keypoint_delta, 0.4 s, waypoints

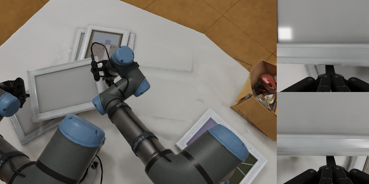R -164 987 397, -37 93 7, -24 -17 96, 0. L -537 985 307, 13 97 21, 23 17 -96, 1. Camera 1148, 0 95 31, 100 0 0

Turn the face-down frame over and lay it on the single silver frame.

R474510502501500493497498501 L483512485498500507499501498
